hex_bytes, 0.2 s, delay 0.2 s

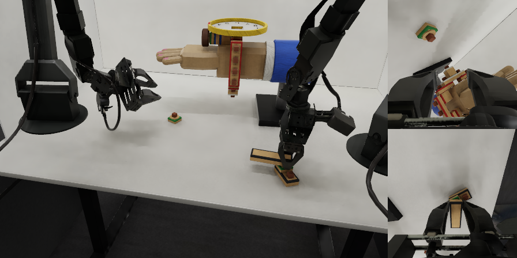R 217 429 579, 1 100 2, -29 2 -96, 31. L -114 361 807, 67 48 56, -29 -52 80, 37. Camera 476, 0 52 86, 100 0 0

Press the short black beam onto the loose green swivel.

800800800800800800FFF8417B78A97AD92054875A
